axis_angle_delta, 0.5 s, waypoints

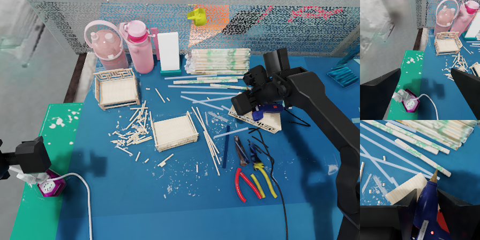R 525 -238 65, 36 17 -92, 42 -91 -1, 28. L 350 368 258, 73 2 -69, 3 -100 0, 86. Camera 200 19 720, 37 -2 -93, -6 -100 0

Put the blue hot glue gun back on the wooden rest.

right position: 0.1 0.0 -0.4; rotation: 0.38 -0.74 0.55 0.3; gripper: 0.0
left position: 0.0 0.0 0.0
